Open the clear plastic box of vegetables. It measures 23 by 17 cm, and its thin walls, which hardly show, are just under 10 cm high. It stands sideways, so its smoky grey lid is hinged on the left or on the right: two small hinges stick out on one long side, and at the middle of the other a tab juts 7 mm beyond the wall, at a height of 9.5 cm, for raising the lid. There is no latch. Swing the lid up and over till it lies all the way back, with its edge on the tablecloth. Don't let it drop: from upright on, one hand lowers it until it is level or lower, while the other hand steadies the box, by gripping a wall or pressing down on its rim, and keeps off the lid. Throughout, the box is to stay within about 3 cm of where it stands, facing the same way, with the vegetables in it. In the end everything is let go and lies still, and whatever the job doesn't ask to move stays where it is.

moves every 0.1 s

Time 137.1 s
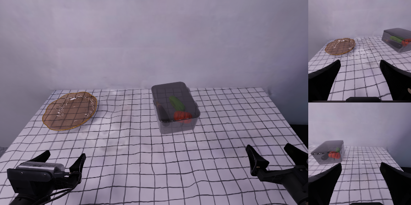C546 R576598294498527596600496504100 L434601294507534594599504491100

R498499501 L501499500499500499500
R497498502500498500500 L503497500497501498500
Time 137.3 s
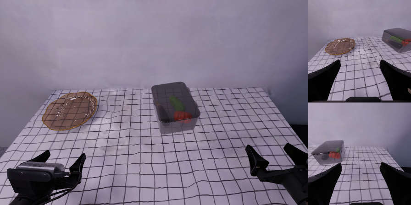C546 R576598294497527596600496504100 L434601294507534594599504491100

R492494506500495500500 L508493502493502495487
R489489509501493499500 L512489504490502492487
